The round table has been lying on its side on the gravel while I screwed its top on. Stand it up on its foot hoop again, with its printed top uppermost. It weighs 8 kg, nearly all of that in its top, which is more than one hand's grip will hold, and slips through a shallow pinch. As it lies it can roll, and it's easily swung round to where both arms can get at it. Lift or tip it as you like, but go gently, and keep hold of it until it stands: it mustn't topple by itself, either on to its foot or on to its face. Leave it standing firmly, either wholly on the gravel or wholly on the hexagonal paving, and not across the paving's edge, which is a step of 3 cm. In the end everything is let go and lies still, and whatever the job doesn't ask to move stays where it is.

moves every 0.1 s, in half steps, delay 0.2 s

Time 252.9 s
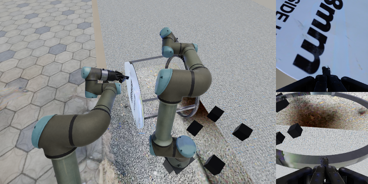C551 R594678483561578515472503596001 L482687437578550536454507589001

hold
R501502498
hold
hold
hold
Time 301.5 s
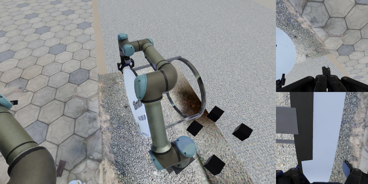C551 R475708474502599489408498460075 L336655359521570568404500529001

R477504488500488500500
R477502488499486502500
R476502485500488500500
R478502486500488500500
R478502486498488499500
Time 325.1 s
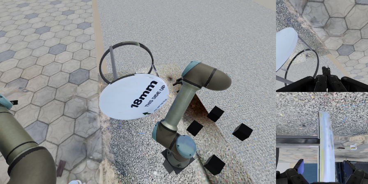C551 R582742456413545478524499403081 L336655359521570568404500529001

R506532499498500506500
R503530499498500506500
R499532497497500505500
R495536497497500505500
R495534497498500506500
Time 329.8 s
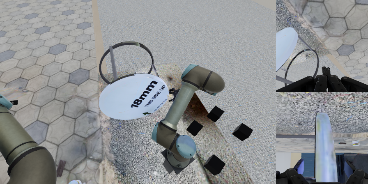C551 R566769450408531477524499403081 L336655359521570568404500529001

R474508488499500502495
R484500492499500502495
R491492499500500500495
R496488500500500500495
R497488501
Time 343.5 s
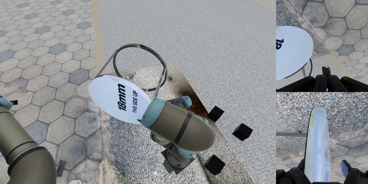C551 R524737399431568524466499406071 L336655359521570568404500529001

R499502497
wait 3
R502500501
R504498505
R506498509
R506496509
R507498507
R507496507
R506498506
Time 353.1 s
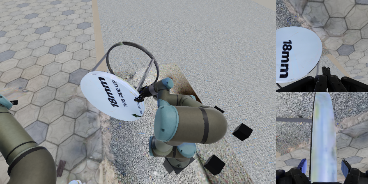C551 R495716415435573522466498406071 L336655359521570568404500529001

R494498501
R494496501
R494496501
R493496503
R493498503
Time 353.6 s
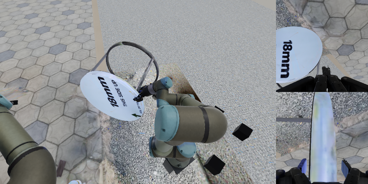C551 R494716415435573522466497406071 L336655359521570568404500529001

R493498503
R493496503
R493496503
R493496503
R495496504
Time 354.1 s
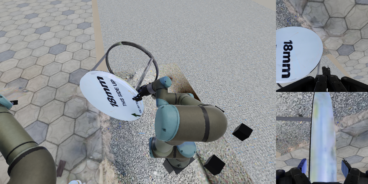C551 R492715416435573522466497406071 L336655359521570568404500529001

R495494504
R495494504498498499500
R495496504
R495496504
R495496504
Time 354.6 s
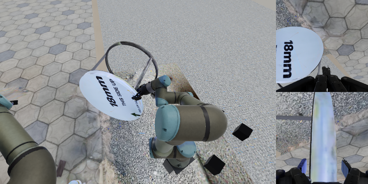C551 R491714417435574521466497406071 L336655359521570568404500529001

R495496504
R495496504
R495496504
R493496503
R494496506
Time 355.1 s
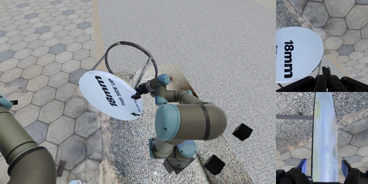C551 R490712418435574521466497406071 L336655359521570568404500529001

R495496504498500499500
R495496504
R493496503
R495496504
R494494506
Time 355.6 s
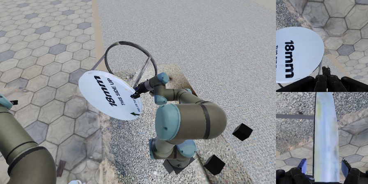C551 R488711419436574520466496406071 L336655359521570568404500529001

R494494506
R492492505
R492492505
R492492505500500500500
R491492506
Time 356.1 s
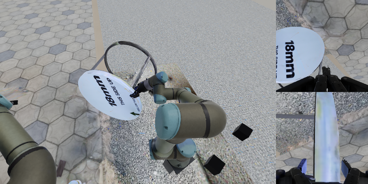C551 R488711420436574520466496406071 L336655359521570568404500529001

R492492505
R492492505
R492492505
R492492505
R494492506500498500500
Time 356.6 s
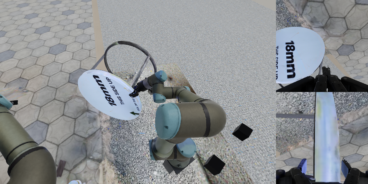C551 R486710421436575520466496406071 L336655359521570568404500529001

R495494504
R495494504
R496496502
R496496502
R497496501
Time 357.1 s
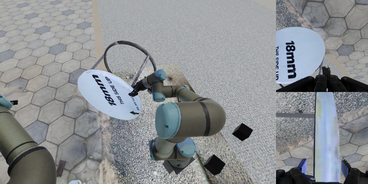C551 R485709422436575519467495406071 L336655359521570568404500529001

R497496501
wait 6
R497496501
R496496502
R493496503
R491494504
R489494502500500500500
R488494504
R486494503
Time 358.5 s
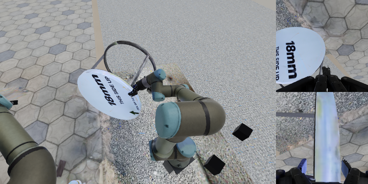C551 R484708422437575519466495406071 L336655359521570568404500529001

R485494505
R485492505
R484492507500500500500
R484490507
R484490507
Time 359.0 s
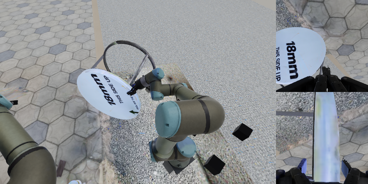C551 R482707424437575519466495406071 L336655359521570568404500529001

R487490506
R487490506499500502500
R487490506
R487490506
R489490507498500499500
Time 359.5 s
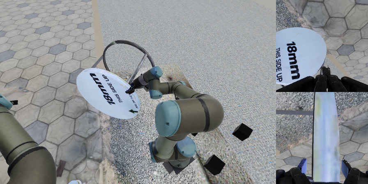C551 R479706425437575519466495406071 L336655359521570568404500529001

R489490507
R486490508
R487490509
R487490509
R489492507
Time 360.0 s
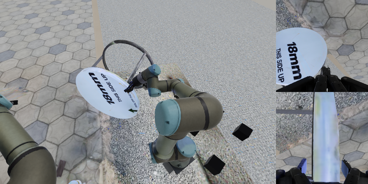C551 R477704427437576518465494406071 L336655359521570568404500529001

R489492507
R489492507498498499500
R489490507
R489490507
R489492507
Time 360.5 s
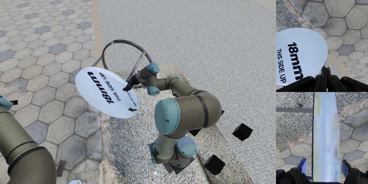C551 R474702429438576517466493406071 L336655359521570568404500529001

R489490507
R489490507
R489490507
R486490508
R487490506
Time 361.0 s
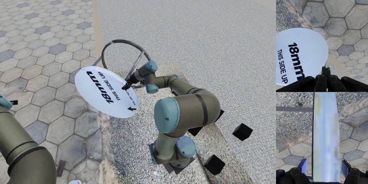C551 R472701430438576517466493406071 L336655359521570568404500529001

R489490507498500499500
R489490507
R490492505
R492494505
R492494505
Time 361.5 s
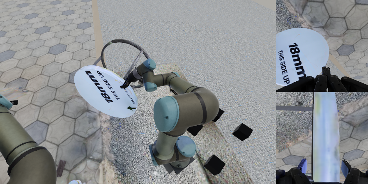C551 R470699432438577516466493406071 L336655359521570568404500529001

R492494505
R491494504
R491494504
R491492504
R493494503
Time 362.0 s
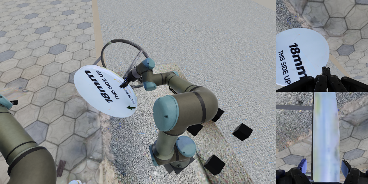C551 R469699432438577517466493406071 L336655359521570568404500529001

R493494503
R493496503
R493496503
R494496501
R494496501
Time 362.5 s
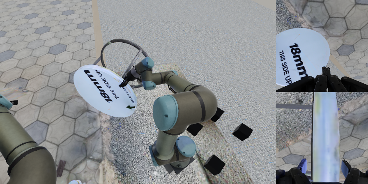C551 R467698433438577517466493406071 L336655359521570568404500529001

R494496501
R493494503499498502500
R493494503
R493494503
R494496501
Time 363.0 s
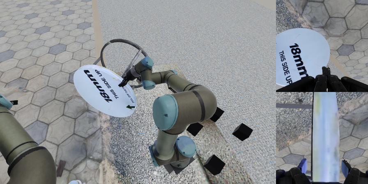C551 R466697434438577516466492406071 L336655359521570568404500529001

R494496501
R494496501
R494496501
R494496501
R497496501
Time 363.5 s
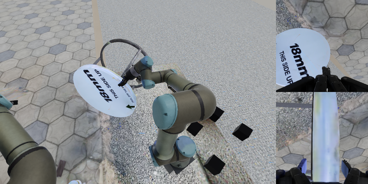C551 R466697434438577516466492406071 L336655359521570568404500529001

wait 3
R497498501
R494496501
R492496502498500499500
R492494502
R490494501
R489494502
R486492503
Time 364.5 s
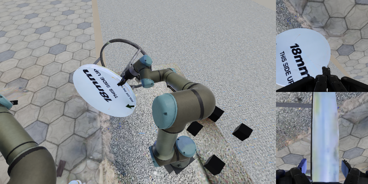C551 R464696435438577515466491406071 L336655359521570568404500529001

R485492505500502500500
R483492504
R482492505
R484492507
R484492507
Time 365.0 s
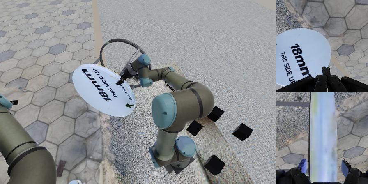C551 R461695436439577516465491407071 L336655359521570568404500529001

R486492508
R484492507498500499500
R486492508
R486492508
R487494506
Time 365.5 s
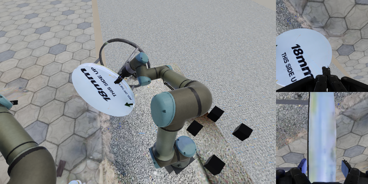C551 R458693438439578515465491407071 L336655359521570568404500529001

R487494506
R485494505
R484492507
R484492507498500499500
R486494508
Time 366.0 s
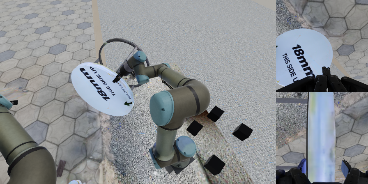C551 R455692439439578515465491407071 L336655359521570568404500529001

R486494508
R486496508
R487494506
R487496506
R487494506498500499500
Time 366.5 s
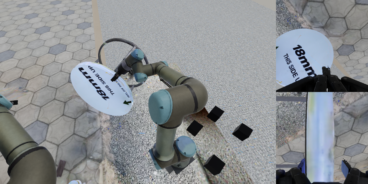C551 R452690441440578515465491407071 L336655359521570568404500529001

R484496507
R484496507
R484496507
R487496506
R487496506499498497500
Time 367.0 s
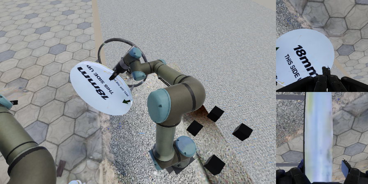C551 R449689443440579515465490407071 L336655359521570568404500529001

R487496506
R486496508
R486496508
R486496508
R486496508
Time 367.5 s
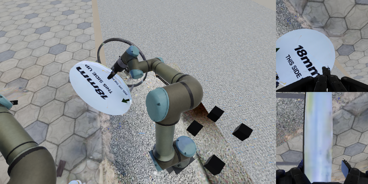C551 R446688444441579514465490407071 L336655359521570568404500529001

R487496506
R487496506
R487496506
R486496508
R486496508
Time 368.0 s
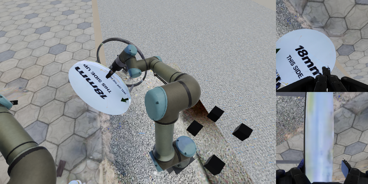C551 R442687446441579514465491407071 L336655359521570568404500529001

R486496508
R485498505
R485498505
R485498505
R486496508
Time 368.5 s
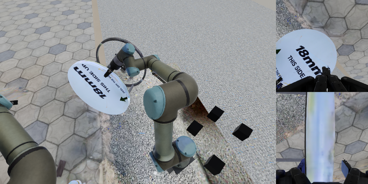C551 R439686447441579514465491407071 L336655359521570568404500529001

R486496508
R487498506
R485498505498500499500
R487500506
R484498507
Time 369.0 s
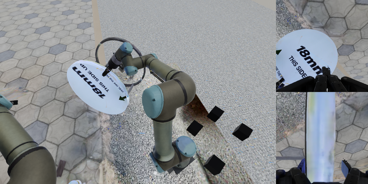C551 R435685449441579514465490407071 L336655359521570568404500529001

R487500506
R487498506
R492500502
R492500502
R492500502
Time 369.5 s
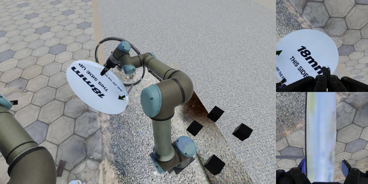C551 R433684450441579514465490407071 L336655359521570568404500529001

R491500504
R493500503
R494500501
R494500501
R493500503
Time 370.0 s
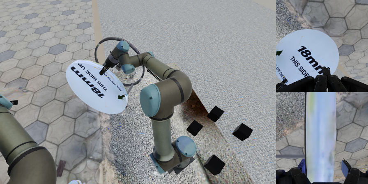C551 R431684451441579514465490407071 L336655359521570568404500529001

R493500503
R494500501
R494500501
R494500501
R494500501
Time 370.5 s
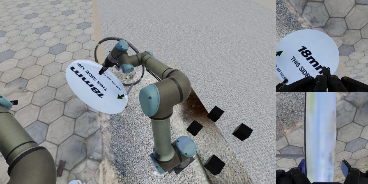C551 R430684451441580514465490407071 L336655359521570568404500529001

R496502502
R497502501
R497502501
R496500500
R494500501
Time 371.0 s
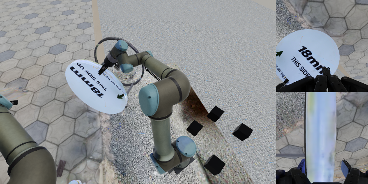C551 R429684452441580514465490407071 L336655359521570568404500529001

R494500501
R496500502
hold
hold
hold
hold
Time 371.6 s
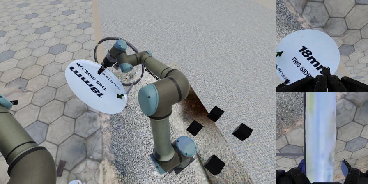C551 R428683452441579514465490407071 L336655359521570568404500529001

R500502500
R497502501
R495500504
R494498506
R495498508498502499500
R492498509
R491498511
R488496511
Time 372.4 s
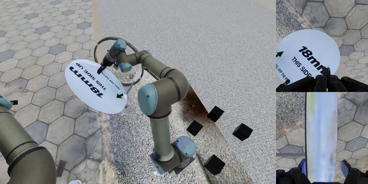C551 R427683453441580513464490407071 L336655359521570568404500529001

R488496511
R486496510
R487498509
R486498508
R486498508
